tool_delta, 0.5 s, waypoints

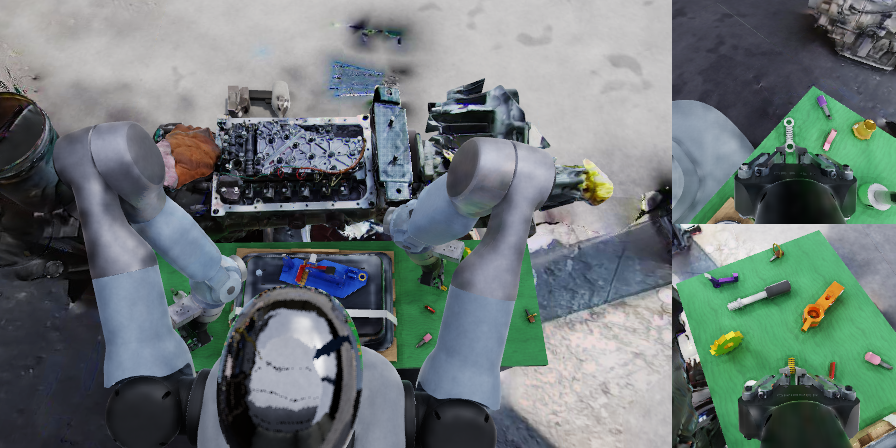R 273 1225 346, 34 93 -16, -42 0 -91, 9. L -336 1219 189, -39 86 -32, -64 0 76, 15. Camera 1726, 1 92 38, 100 -1 0

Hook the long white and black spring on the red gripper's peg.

R491510437491486508491 L492489417509489470485
